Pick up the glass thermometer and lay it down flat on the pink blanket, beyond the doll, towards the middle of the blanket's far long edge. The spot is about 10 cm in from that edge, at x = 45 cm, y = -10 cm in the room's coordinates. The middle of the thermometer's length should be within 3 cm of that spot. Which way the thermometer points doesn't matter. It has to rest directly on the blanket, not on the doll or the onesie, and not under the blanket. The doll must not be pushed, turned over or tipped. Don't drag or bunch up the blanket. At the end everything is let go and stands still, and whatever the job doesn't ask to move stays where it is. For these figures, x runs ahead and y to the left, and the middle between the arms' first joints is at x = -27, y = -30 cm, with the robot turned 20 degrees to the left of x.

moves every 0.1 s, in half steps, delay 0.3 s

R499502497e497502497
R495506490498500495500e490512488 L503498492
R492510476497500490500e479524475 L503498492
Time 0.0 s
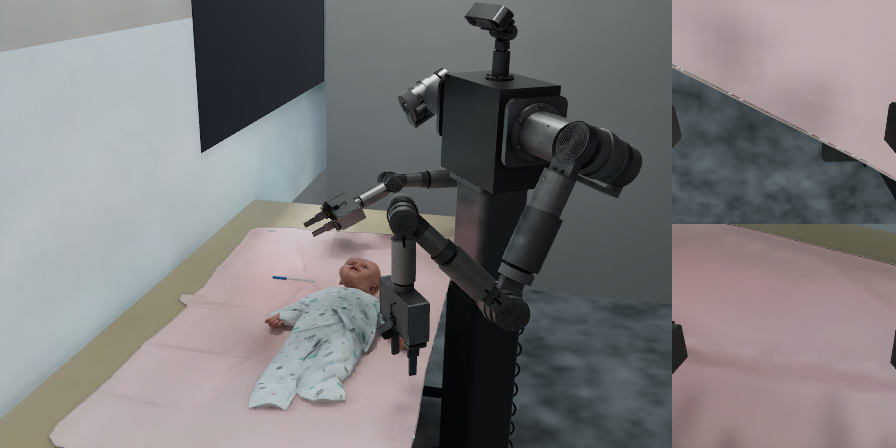C519 R479697791413540470467500594080e618668850 L536693586503600500468501595080e591670598

R486512463498502489500e471532464 L501498496
R483510453497502486500e460540453 L501498496
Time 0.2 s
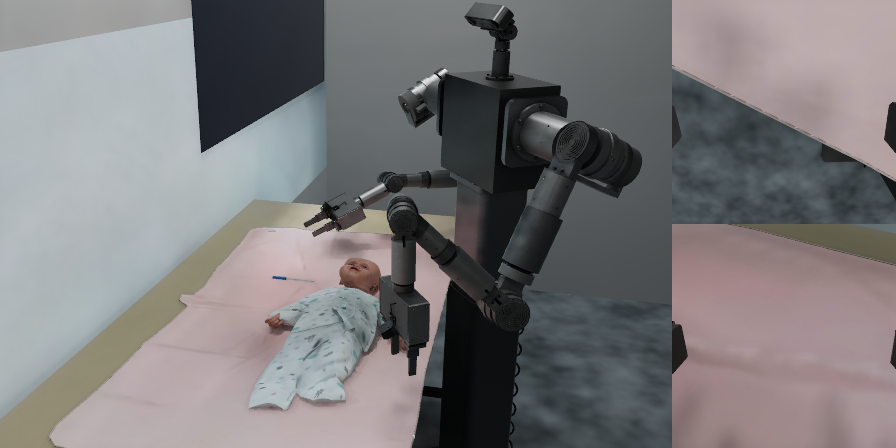C519 R479697790414541469467500594080e617669849 L536693586503600500468501595080e591670598

R479506447497502484500e452544446 L501498496
R478504445495504483500e444544439
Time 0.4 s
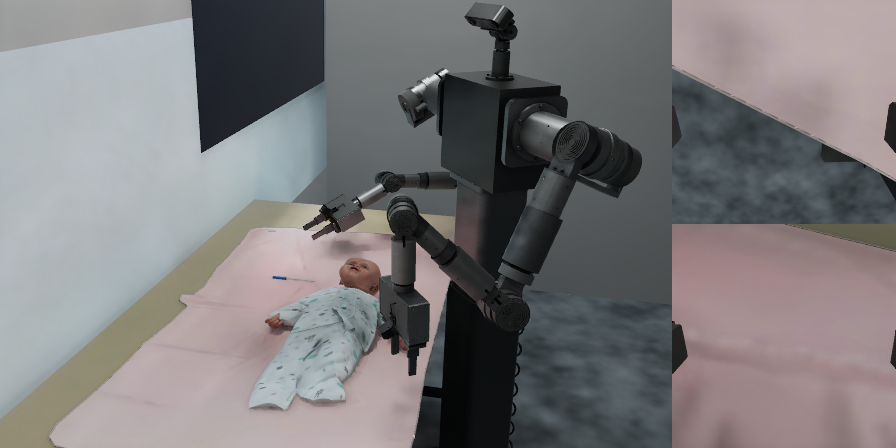C519 R478699787416544469466501594080e615671847 L536693586503600500468501595080e591670598

R478498443495506483500e438542432
R480492444496506482500e433540428
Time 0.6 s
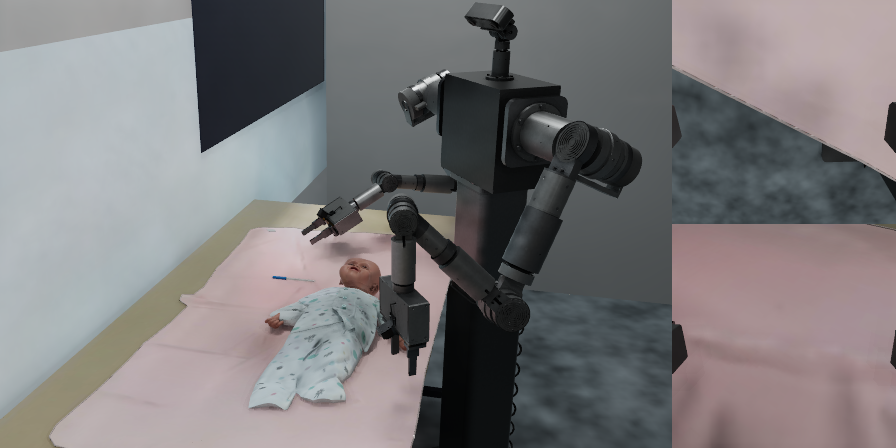C519 R477702782419550470467503594080e610676842 L536693586503600500468501595080e591670598

R482484444496508482500e427536426
R483476449497510484500e425530425
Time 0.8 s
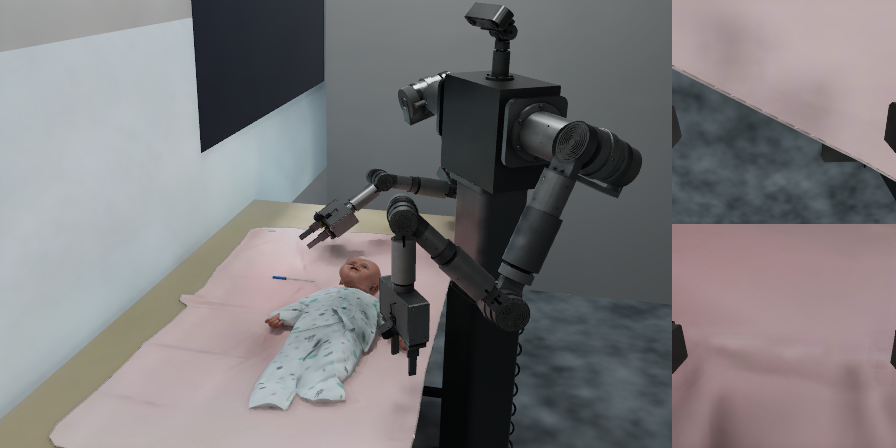C519 R476703777422555471469506595080e604680836 L536693586503600500468501595080e591670598

R486472452497510484500e426522428
R492470459497510484500e429516431
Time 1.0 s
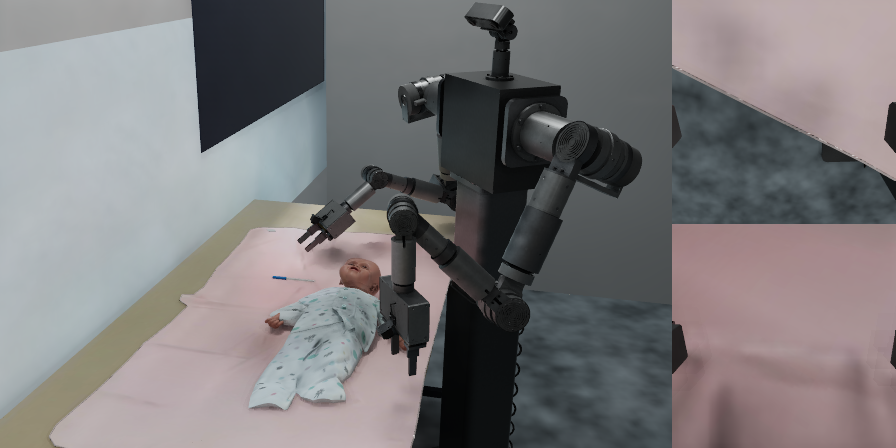C519 R475703772426562473472508596080e597684828 L536693586503600500468501595080e591670598

R494466464496510488500e437510438
R497466469495510490500e445504446
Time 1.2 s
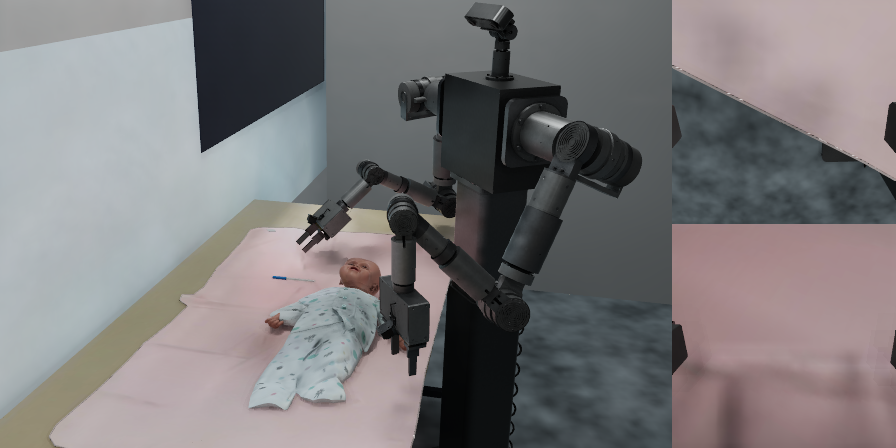C519 R474702767430567476476509597080e590687821 L536693586503600500468501595080e591670598

R498472476497508490500e453502453
R498478482496506492500e464500465
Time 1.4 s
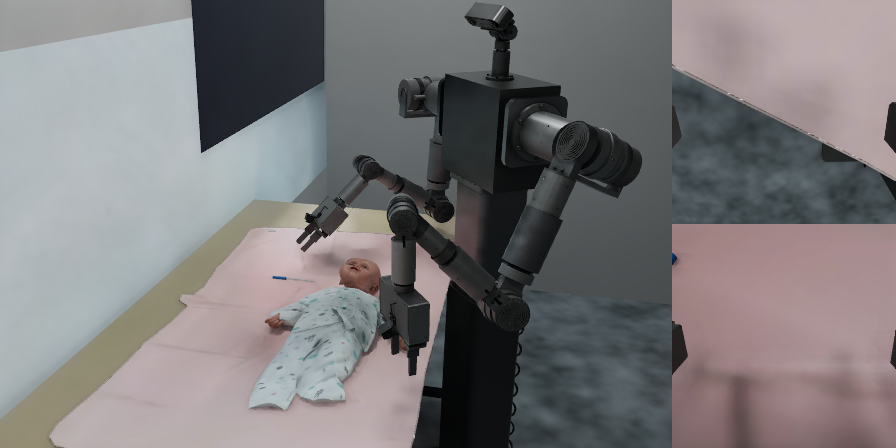C519 R474700764433571479480511597080e583688815 L536693586503600500468501595080e591670598

R498484489497504497500e480500480
R498492493e493500491
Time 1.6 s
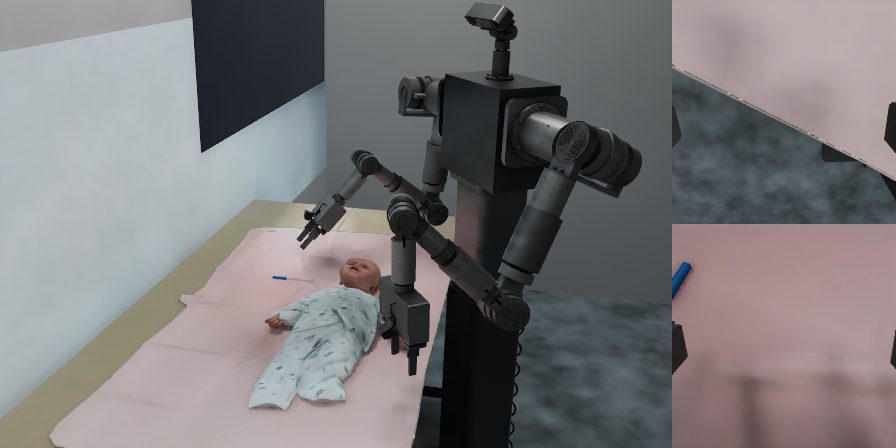C519 R474697761435574481484512598080e578689810 L536693586503600500468501595080e591670598

hold
hold
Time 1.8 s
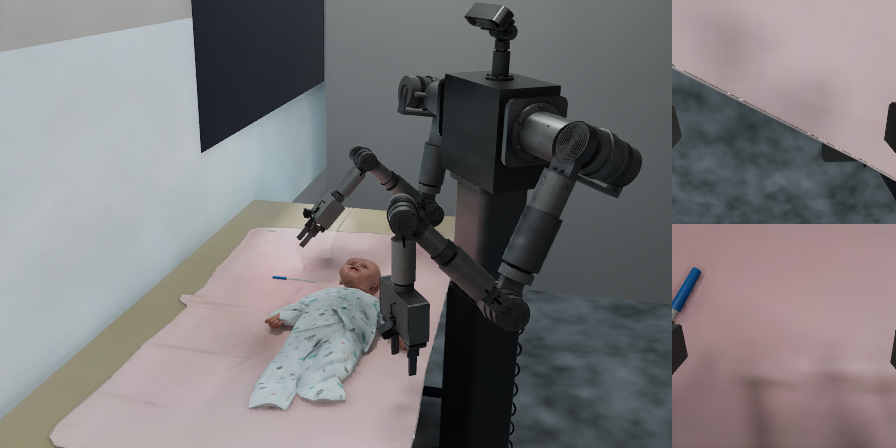C519 R474695760436575481486513598080e575689807 L536693586503600500468501595080e591670598

hold
hold
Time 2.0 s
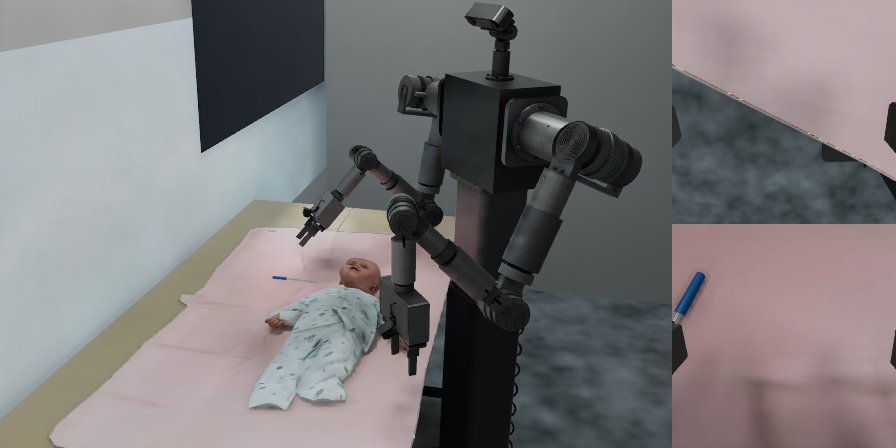C519 R474695759436575481486513598080e574689806 L536693586503600500468501595080e591670598

hold
R498506493499504497500e495500490
R496524471500510489500e480498469
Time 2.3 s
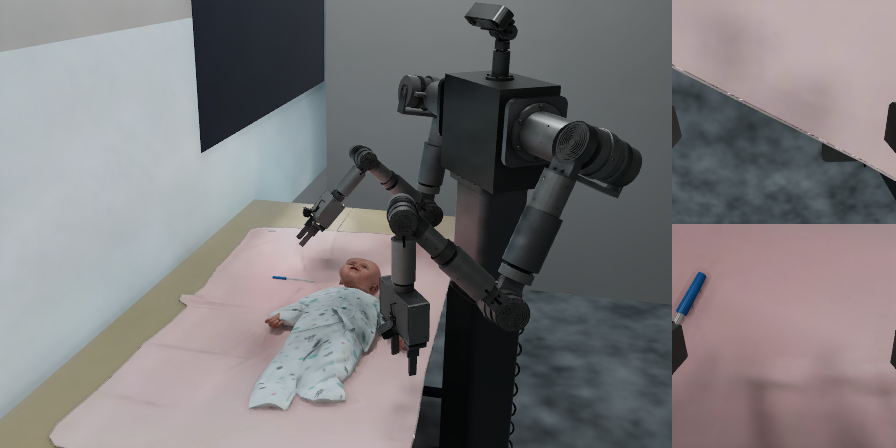C519 R474694759436575481486513598080e574689806 L536693586503600500468501595080e591670598

R492540442502518484500e461494443
R487538419506522485500e449488424
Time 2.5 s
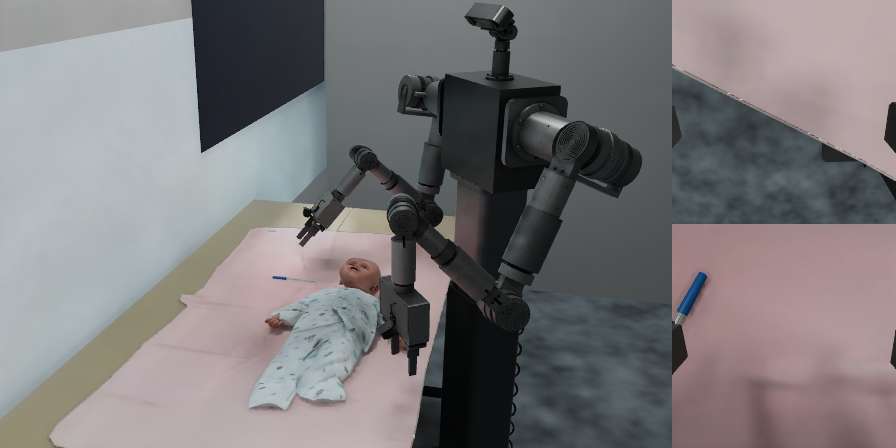C519 R473695759436575482487513598080e574689805 L536693586503600500468501595080e591670598

R489524409510524489500e443480413
R488504412514526497500e441474412
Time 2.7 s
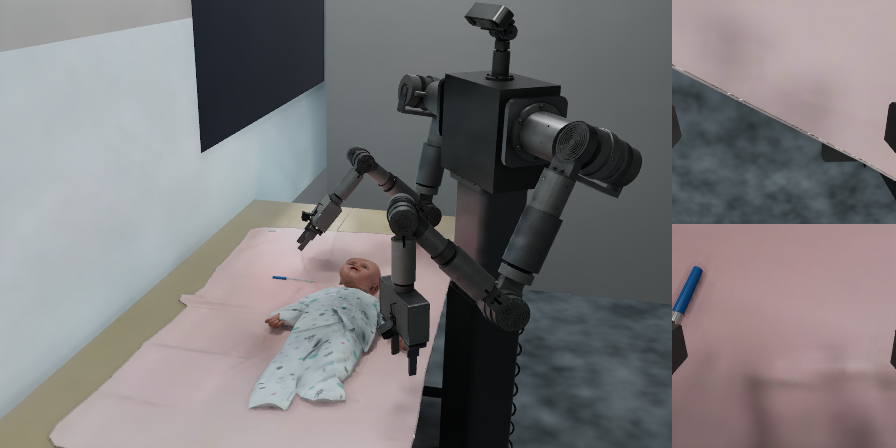C519 R473698756439578486494513599080e571688801 L536693586503600500468501595080e591670598

R486486422516522504500e448470421
R486476439514516509500e460472436
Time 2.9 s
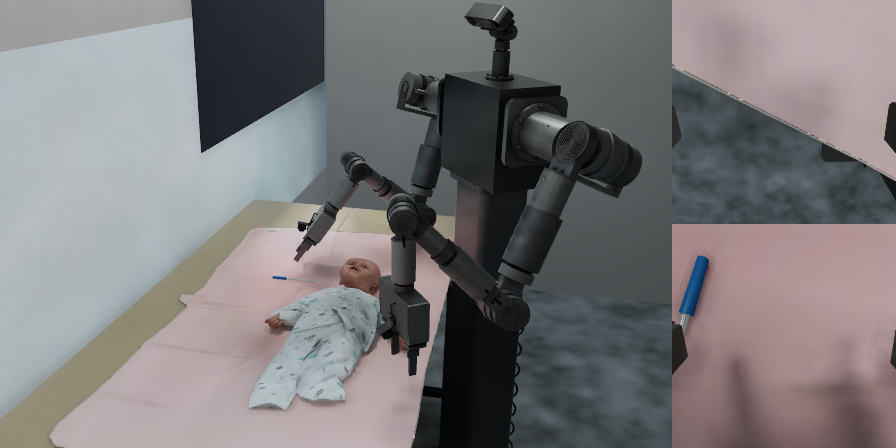C519 R472703748443582495505510599080e566687793 L536693586503600500468501595080e591670598

R490478462508510507500e476482461
R496490482e489492483
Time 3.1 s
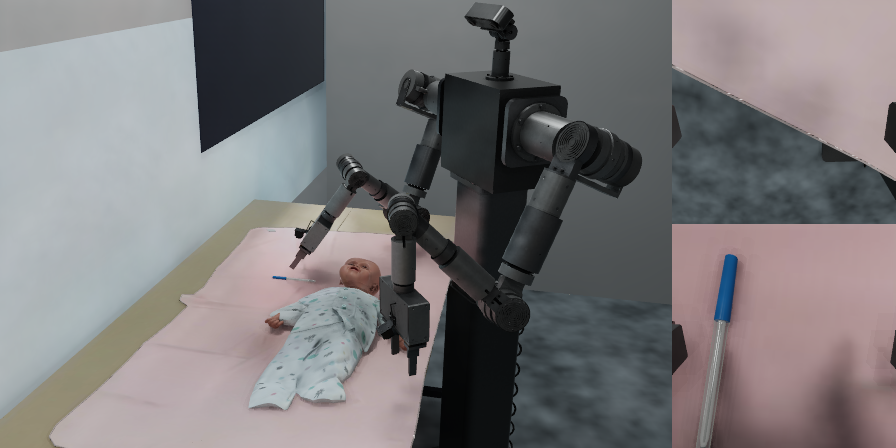C519 R471704740443582505516504599080e560684785 L536693586503600500468501595080e591670598

R498496495
hold
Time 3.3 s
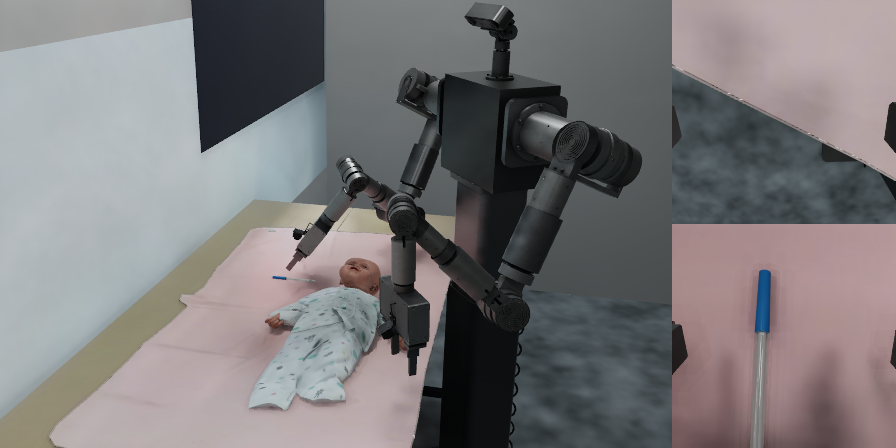C519 R469701735441580512521501598080e556682779 L536693586503600500468501595080e591670598

hold
hold
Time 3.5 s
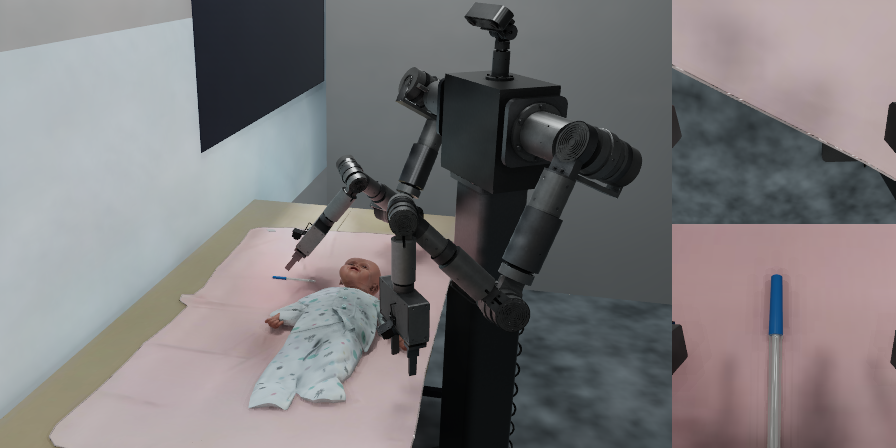C519 R469701734441580513522500598080e555681777 L536693586503600500468501595080e591670598

R500520496e505502504
R497558486e513508511
R500566487e515508512
R503536497e510504508
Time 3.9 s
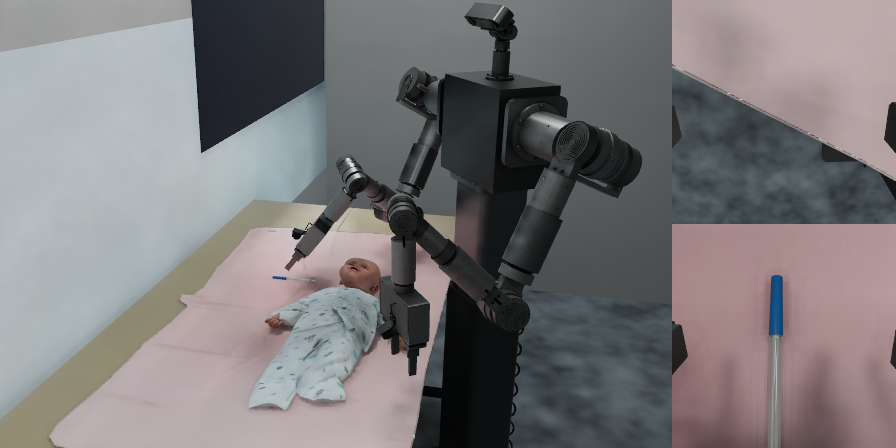C519 R469701734441580513522500598080e556681777 L536693586503600500468501595080e591670598

R502508501
hold
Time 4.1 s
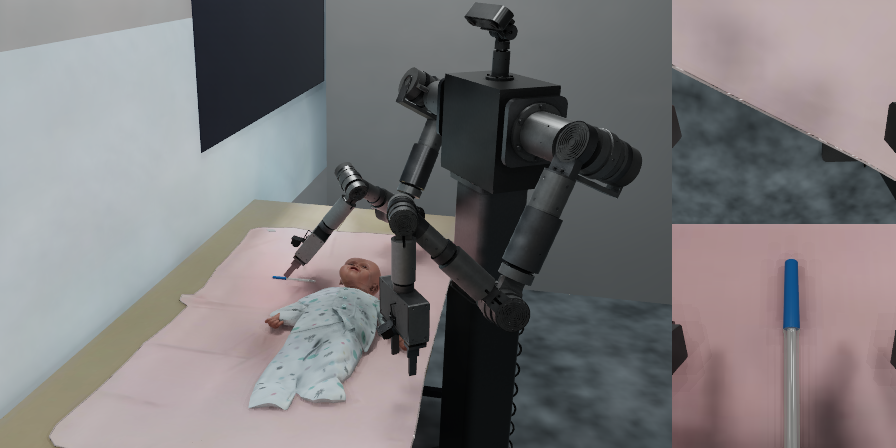C519 R468707731441580513522501597080e557682778 L536693586503600500468501595080e591670598

hold
hold
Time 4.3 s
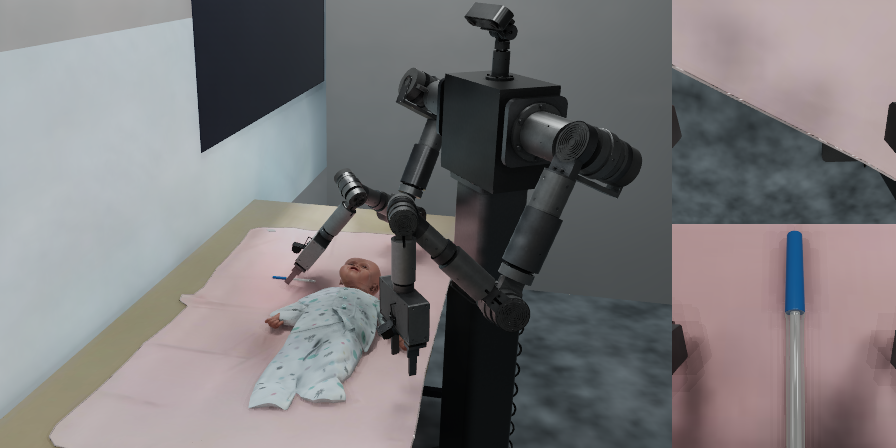C519 R469710731441580513522500598080e558682779 L536693586503600500468501595080e591670598

R500504500502500501460
R502504501502500501460
R501504503500500500462
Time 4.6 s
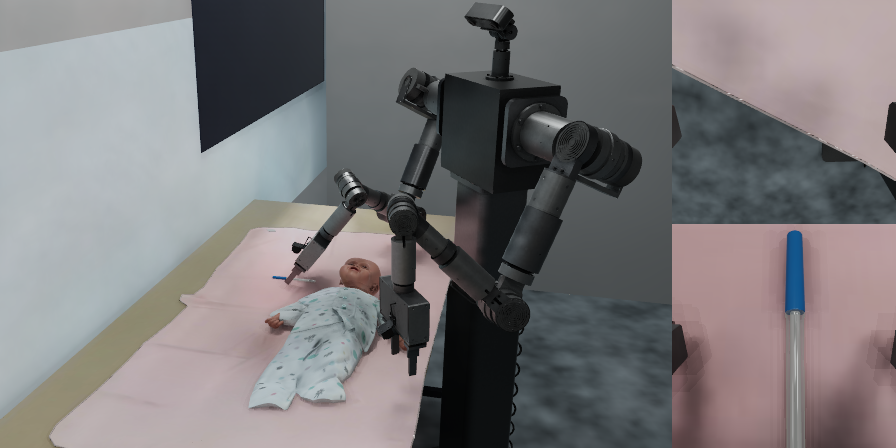C519 R469710731441580513522500598080e558682779 L536693586503600500468501595080e591670598

R499506502500500500477e475504521
R499506502500500500492e469504525
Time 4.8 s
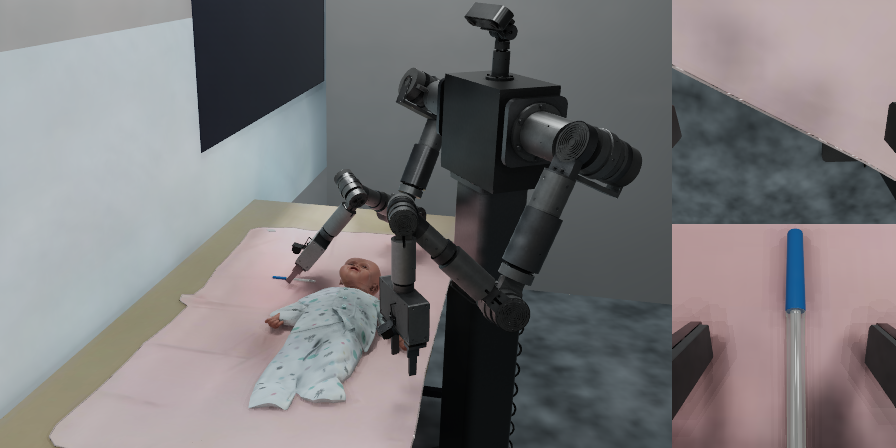C519 R469710731441580514522500598052e558682779 L536693586503600500468501595080e591670598

R494502504
R499502504
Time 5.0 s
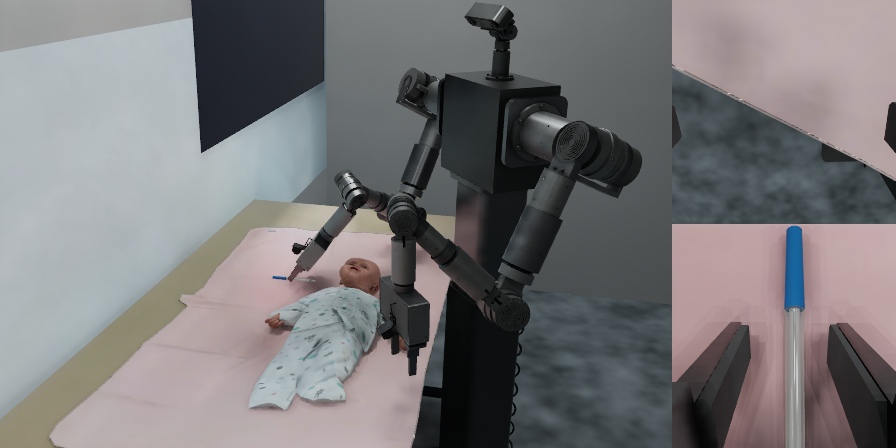C519 R469711731441580513522500598027e557682780 L536693586503600500468501595080e591670598

R499504502
R500506500e482502515
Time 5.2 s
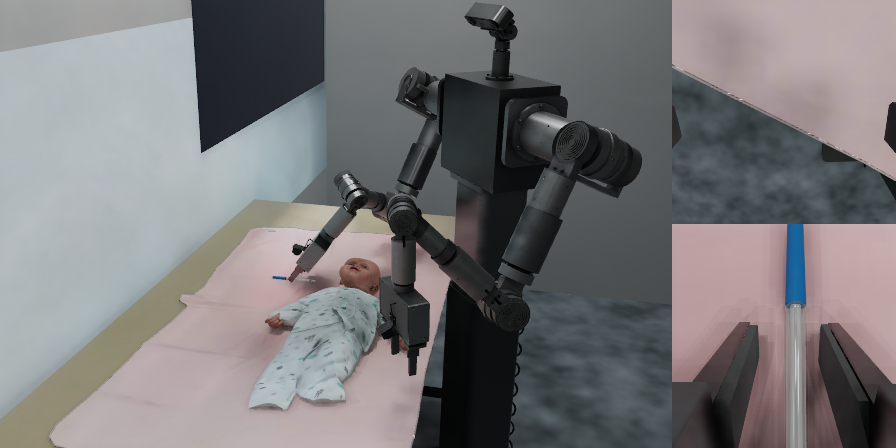C519 R469711731441580513522500598023e554683782 L536693586503600500468501595080e591670598

R500506500e479502516
R500500500
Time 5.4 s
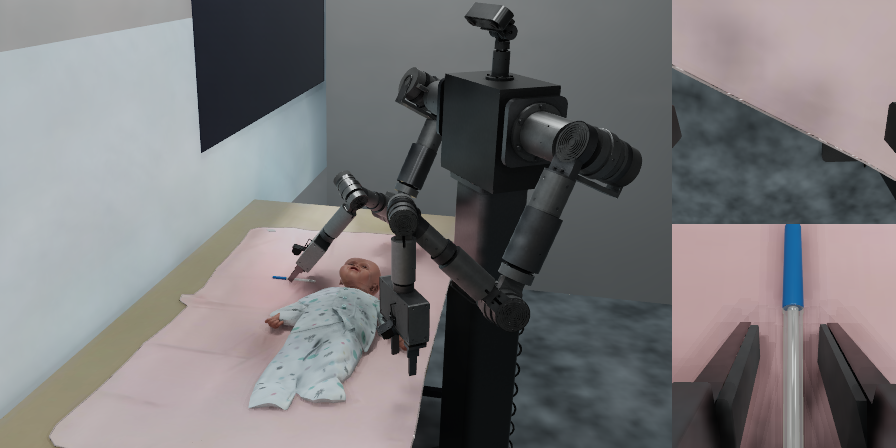C519 R469712732441580514522500598022e554683782 L536693586503600500468501595080e591670598

R500500500
hold
